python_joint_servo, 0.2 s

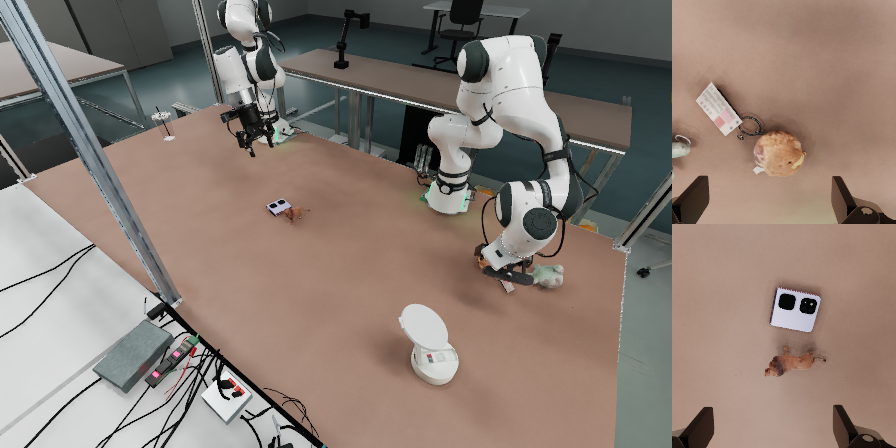R joints 38 10 4 -108 16 131 126, 460 -50 283, 1 31 -95, -100 4 0, 89. L joints 20 14 15 -126 7 113 16, 312 810 113, -48 -14 -86, 28 -96 0, 89. Camera 1178 814 892, -60 -44 -66, -59 81 0
right.servo_j([0.664, 0.174, 0.071, -1.888, 0.272, 2.294, 2.196])
right.gripper.move(0.089)
left.servo_j([0.355, 0.251, 0.264, -2.196, 0.117, 1.975, 0.284])
left.gripper.move(0.089)

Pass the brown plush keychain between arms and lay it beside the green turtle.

left.servo_j([0.354, 0.246, 0.264, -2.196, 0.118, 1.970, 0.279])
